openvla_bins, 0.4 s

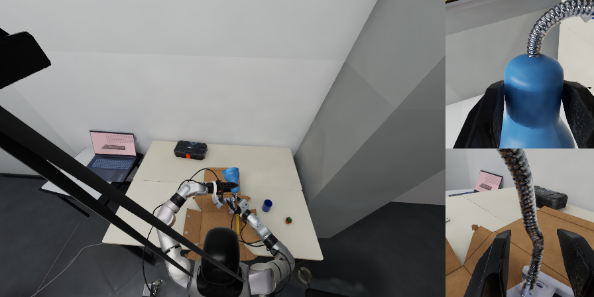R 44 277 934, -68 -55 49, 73 -53 43, 40. L 55 188 814, 95 6 31, -29 53 80, 45. Camera 1034, 0 -69 -72

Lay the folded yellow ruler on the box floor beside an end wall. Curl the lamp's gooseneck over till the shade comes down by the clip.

129 128 128 128 128 128 108 128 128 128 128 128 128 0
